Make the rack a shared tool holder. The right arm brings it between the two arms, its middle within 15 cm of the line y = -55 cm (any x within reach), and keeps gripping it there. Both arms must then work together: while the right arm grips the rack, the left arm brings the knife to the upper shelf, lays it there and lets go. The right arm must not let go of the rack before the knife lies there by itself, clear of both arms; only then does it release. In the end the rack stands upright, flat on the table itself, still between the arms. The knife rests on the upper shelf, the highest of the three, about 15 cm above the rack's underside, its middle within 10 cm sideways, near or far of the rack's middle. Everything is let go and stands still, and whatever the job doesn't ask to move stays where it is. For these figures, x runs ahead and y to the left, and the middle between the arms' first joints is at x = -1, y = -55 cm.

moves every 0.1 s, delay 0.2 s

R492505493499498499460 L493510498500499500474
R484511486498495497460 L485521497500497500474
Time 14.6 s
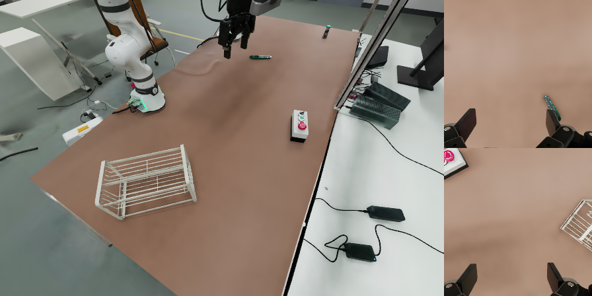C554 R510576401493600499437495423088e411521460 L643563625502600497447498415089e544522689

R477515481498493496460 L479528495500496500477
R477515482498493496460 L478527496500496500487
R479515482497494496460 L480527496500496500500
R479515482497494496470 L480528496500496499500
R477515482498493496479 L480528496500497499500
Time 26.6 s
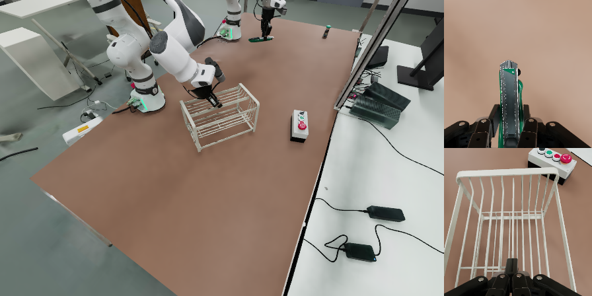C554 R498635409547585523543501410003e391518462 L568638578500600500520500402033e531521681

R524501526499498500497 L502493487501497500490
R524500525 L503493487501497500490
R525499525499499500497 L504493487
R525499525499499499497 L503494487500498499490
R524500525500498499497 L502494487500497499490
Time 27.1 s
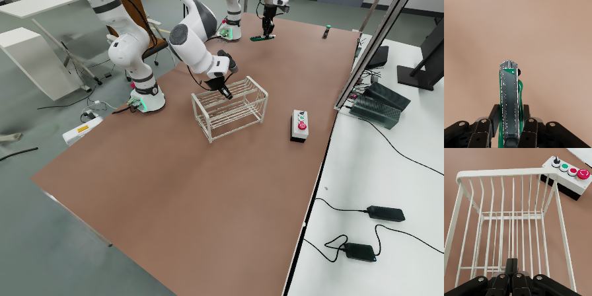C554 R510635423546585525546501411003e395518463 L570634572499600500525500403033e534522678

R524500524 L502494486
R524499524499499500497 L504495486501498500490
R525499525499498500497 L504495486501497500490
R525500526 L503495486
R525500524500499499497 L503495486500498500490
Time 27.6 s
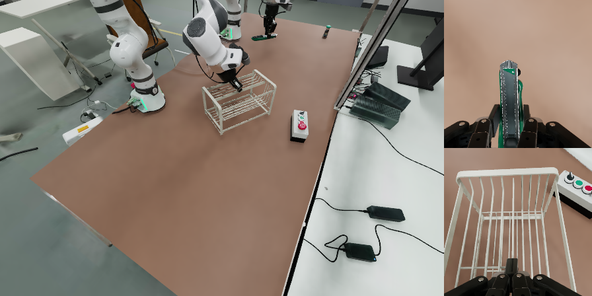C554 R522635437546585526549501413003e401518465 L571630565500600500528500404033e537524675

R524500524499499499497 L504496486500497500490
R524499526499498499497 L504497485
R524499525 L504497485500497499490
R525499525500499500497 L503497485500497499490
R525500525500498500497 L504497486501498500490
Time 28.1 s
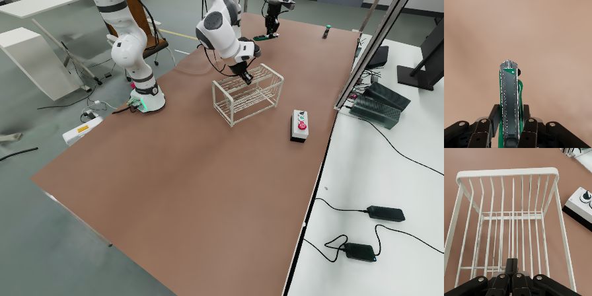C554 R533635451545585528552501415003e409519467 L572627558499600500532500405033e541526671

R525500525 L504498485501498500490
R524499525499499499497 L505498484500497499490
R524499525499498499497 L504498485500497499490
R524500526 L503498486
R525500524500498500497 L504499485501498500490
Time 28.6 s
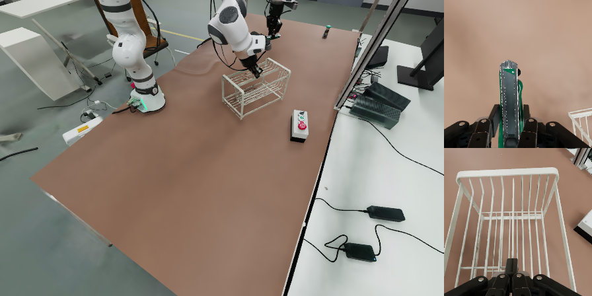C554 R545635465544585529555501416003e418522469 L573625551500600500536500407033e545530666

R525499525 L504500484500497500490
R525499526499499500497 L504500484500497499490
R524500526499498500497 L505499485500497499490
R525500525 L504500485
R525500524500499499497 L504500484501498500490
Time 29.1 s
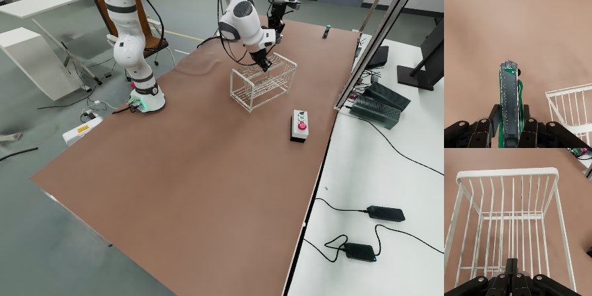C554 R557635479542585531557501418003e427525473 L575624544500600499540500408033e547534660

R524501525 L504501484501497500490
R524505526 L504500484501497499490
R523508524 L504501485
R515506514 L503501491
R511508509 L503502492500498500490
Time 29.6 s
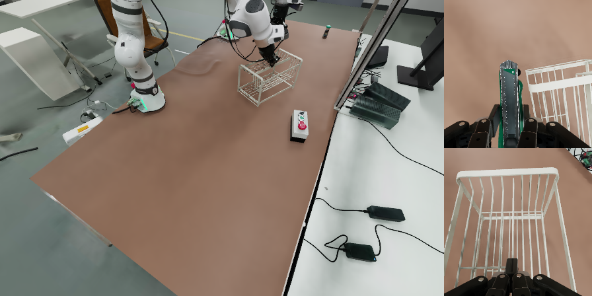C554 R569637493542585531559501419003e436530476 L576623536500600500543500410033e550539654

R509509507 L503502492
R511513511 L502502490
R509513508 L501503491500498499490
R506509504 L503502493
R504506501 L503502494
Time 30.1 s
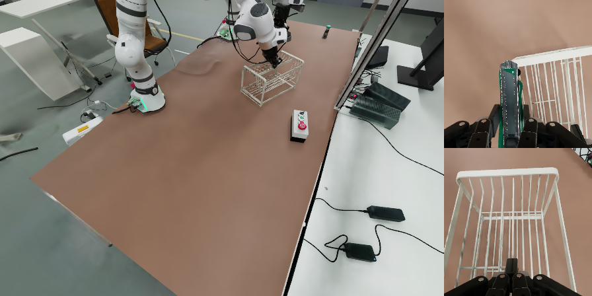C554 R574643498542585531559501419003e442535479 L577623532499600500545500411033e551543650

R503506502 L502502495
R503504502 L501503496
R502504501 L502502495
R502505501 L502502494501499499490
R502507500 L502502493
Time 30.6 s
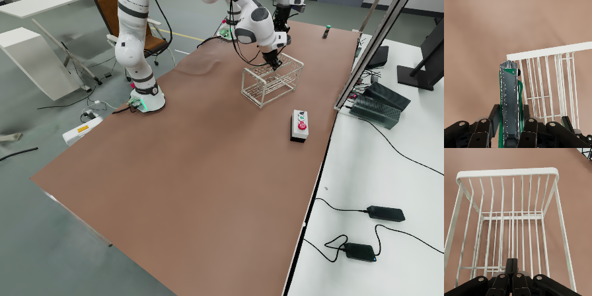C554 R575647499542585531558501419003e445537479 L577623530499600500546500411033e551545648

R502504500 L501503495
L502502498
L502502500
L501502500
L501502499
